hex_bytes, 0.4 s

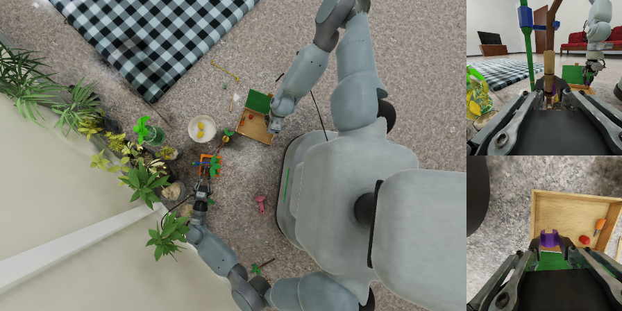R 189 1166 233, -2 100 -8, -97 0 22, 33. L -130 995 -2, 16 0 99, 99 1 -16, 19. Camera 1251, -1 100 6, 100 1 0

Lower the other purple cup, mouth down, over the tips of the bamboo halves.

A70A38617783B79878BE8800800800800800800E0F
